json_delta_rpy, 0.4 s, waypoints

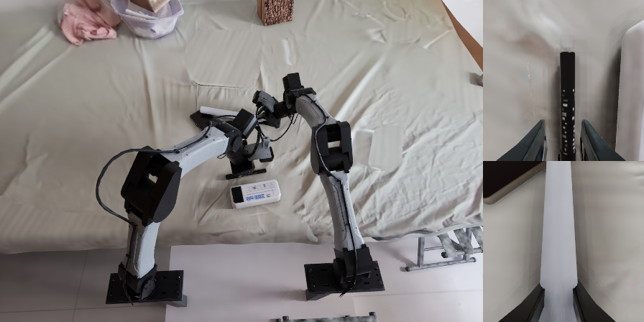R 567 -72 13, 17 77 -62, 98 -22 -1, 20. L 343 -27 47, 8 -29 -95, -99 -15 -4, 29. Camera -116 -9 889, 50 0 -87, -4 -100 -3

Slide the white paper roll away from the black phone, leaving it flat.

{"right": {"position": {"x": 6.7, "y": -11.4, "z": 16.6}, "rotation": {"roll": 1.5, "pitch": 0.0, "yaw": -10.7}, "grip": 0.00}, "left": {"position": {"x": 21.9, "y": 13.6, "z": 16.7}, "rotation": {"roll": -1.5, "pitch": 0.1, "yaw": 8.8}, "grip": 1.00}}
